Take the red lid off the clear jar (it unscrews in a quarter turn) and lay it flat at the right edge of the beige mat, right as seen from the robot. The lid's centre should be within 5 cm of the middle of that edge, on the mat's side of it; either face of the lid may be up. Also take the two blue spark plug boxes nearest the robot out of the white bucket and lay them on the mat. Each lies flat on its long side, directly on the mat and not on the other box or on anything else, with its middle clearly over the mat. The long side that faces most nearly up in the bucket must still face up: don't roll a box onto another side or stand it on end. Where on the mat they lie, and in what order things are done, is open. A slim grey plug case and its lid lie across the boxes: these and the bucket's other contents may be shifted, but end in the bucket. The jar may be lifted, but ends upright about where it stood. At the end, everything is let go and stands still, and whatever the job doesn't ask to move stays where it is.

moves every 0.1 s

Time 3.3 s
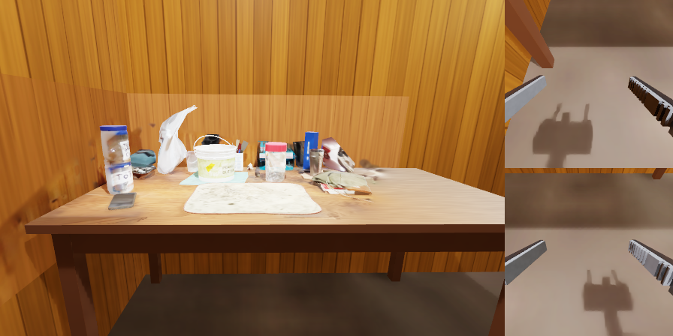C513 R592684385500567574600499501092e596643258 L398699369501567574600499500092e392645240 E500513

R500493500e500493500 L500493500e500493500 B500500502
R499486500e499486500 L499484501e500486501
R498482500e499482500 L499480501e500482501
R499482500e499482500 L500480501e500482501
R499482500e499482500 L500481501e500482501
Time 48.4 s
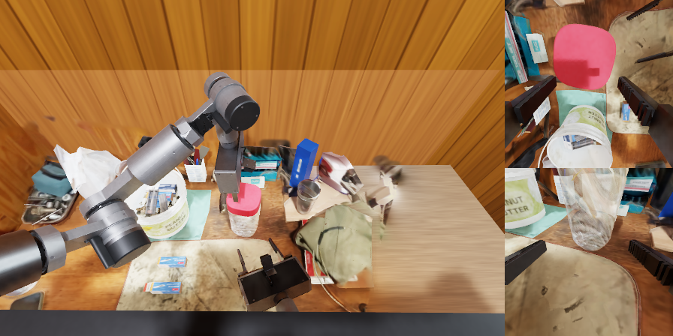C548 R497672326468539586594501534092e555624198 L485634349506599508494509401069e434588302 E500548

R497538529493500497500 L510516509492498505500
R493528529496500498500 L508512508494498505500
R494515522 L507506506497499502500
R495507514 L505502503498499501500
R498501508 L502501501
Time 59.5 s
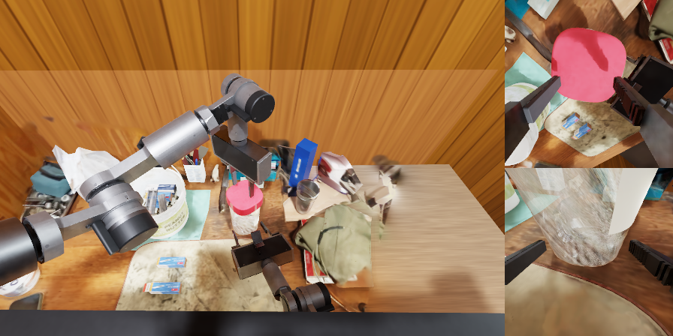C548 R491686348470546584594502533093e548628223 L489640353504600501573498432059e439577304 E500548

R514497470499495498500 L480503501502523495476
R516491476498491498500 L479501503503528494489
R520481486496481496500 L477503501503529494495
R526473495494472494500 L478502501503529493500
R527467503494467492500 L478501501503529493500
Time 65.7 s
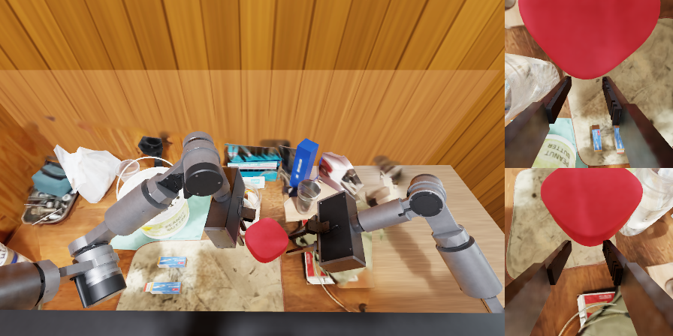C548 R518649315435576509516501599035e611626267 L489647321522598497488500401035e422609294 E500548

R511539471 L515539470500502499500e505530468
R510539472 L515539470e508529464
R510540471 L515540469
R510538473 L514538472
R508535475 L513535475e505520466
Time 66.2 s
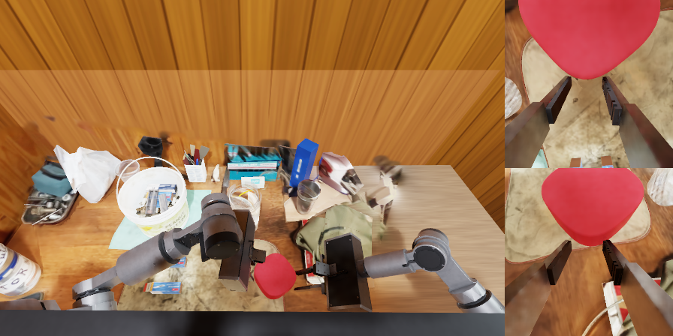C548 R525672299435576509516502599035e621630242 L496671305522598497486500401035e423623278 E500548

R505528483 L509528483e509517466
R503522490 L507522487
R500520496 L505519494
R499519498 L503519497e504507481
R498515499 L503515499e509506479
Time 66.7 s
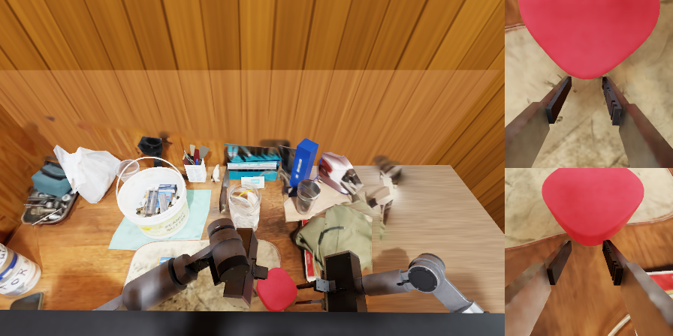C548 R526685295435576509516502599035e622630234 L497684301522597497486500401035e425628266 E500548

R498511500 L504511498
R498507500 L503507498
R498504500 L503504499
R498501500 L503502499e507501489
L503499499e507501489
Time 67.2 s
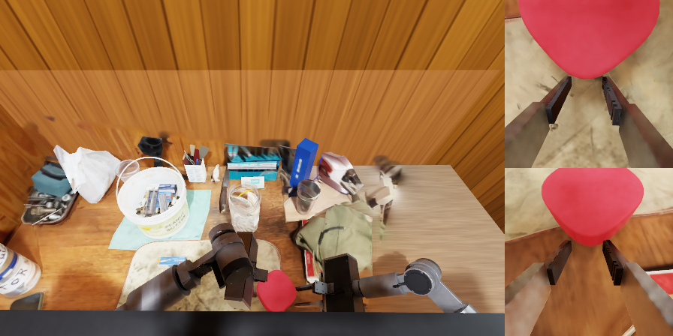C548 R526689295436576509516502599035e622630233 L497687301522598497486500401035e427629262 E500548

R498499500 L503498499
R498498500 L503499499
R499498500 L503498499
R499498500 L503498499
R498498500 L503499499
R498499500 L502498500
R501500499 L500499500
R503501499 L498501500
R505500499 L495499500
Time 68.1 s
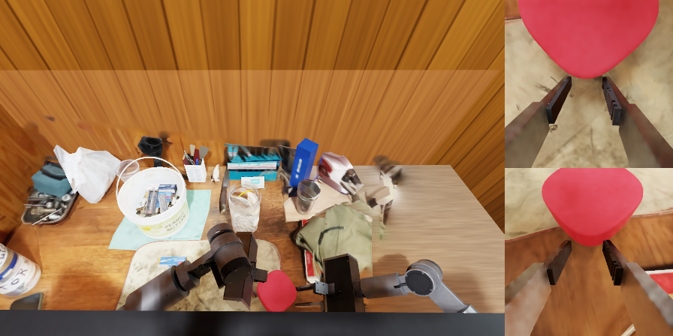C548 R527689295435575509515501599035e622630233 L497687300523597497486500401035e427630261 E500548

R507498499 L491496501e502503489
R508492499 L491486501e507501489
R507486499 L492478499
R507480499 L486475501
R509475499 L480475503
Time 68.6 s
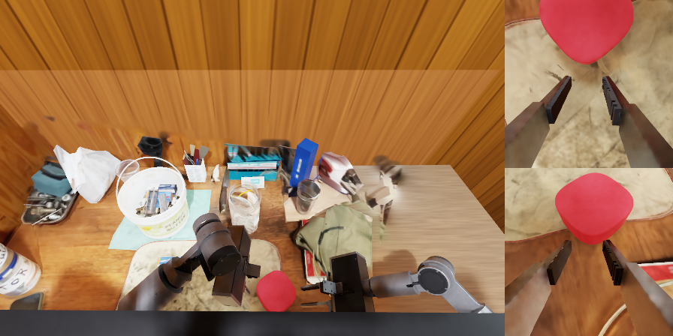C548 R529683294434575509515501599035e625628232 L493679300525597496485500401035e428630259 E500548

R513471498501500500540 L468474506500500500540
R517470497501500500540 L457473507500500500540
R518473497500500500540 L460476506501500500540e488502503
R517476498500500500533 L466480506500500500533e491501503
R512483499500500500520 L477486504500500500520
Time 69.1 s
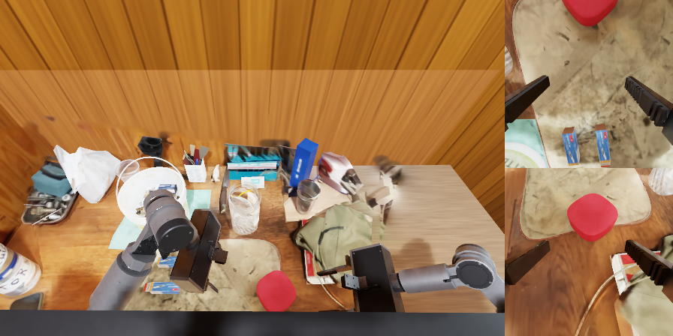C548 R538667292434574510515501599088e634623232 L473665304524597496485500401088e422631262 E500548

R507490499500500500507 L486492502500500500507
R503495499 L494496501
hold
hold
hold
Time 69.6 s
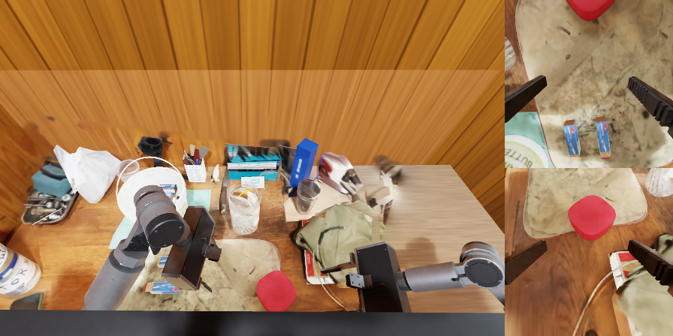C548 R539665292434574510515501599091e635622232 L470664305525597496485500401091e421631263 E500548

hold
hold
hold
hold
hold
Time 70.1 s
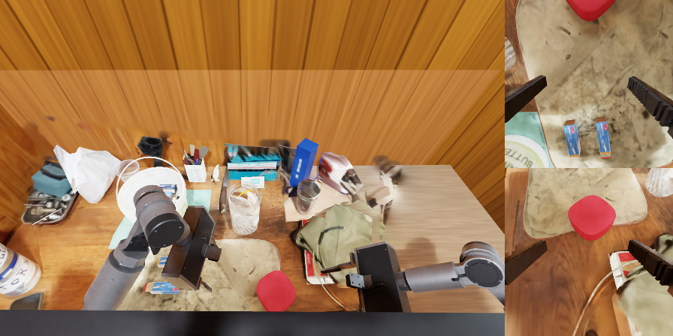C548 R539665292434574510515501599091e635622232 L470664305525597496485500401091e421631263 E500548

hold
hold
hold
hold
hold
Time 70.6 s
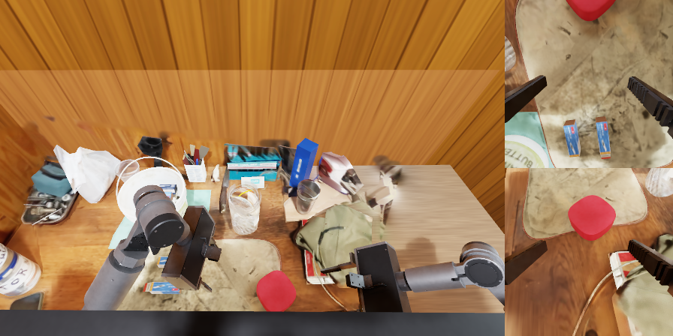C548 R539665292434574510515501599091e635622232 L470664305525597496485500401091e421631263 E500548

done
